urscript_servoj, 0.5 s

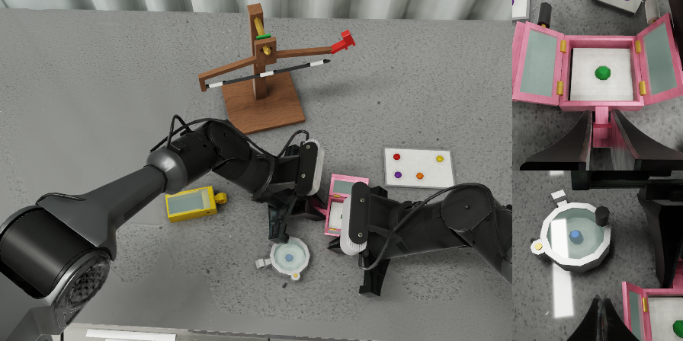R joints 16 85 -44 53 48 -98, 235 -87 37, 7 63 -77, 99 -13 -2, 0. L joints -33 112 -77 -55 53 100, 299 -48 19, -9 -68 -73, -99 13 0, 12. Camera -1 -5 715, 46 7 -88, 6 -100 -4
servoj([0.2739, 1.4895, -0.7652, 0.9282, 0.8462, -1.7143]) # right
rq_move(255) # right
servoj([-0.5750, 1.9604, -1.3487, -0.9533, 0.9234, 1.7403]) # left
rq_move(225) # left

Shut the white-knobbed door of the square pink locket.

servoj([0.2114, 1.5628, -0.9023, 0.8669, 0.8993, -1.6895]) # right
servoj([-0.5784, 1.9616, -1.3263, -0.9455, 0.9167, 1.7569]) # left
rq_move(255) # left
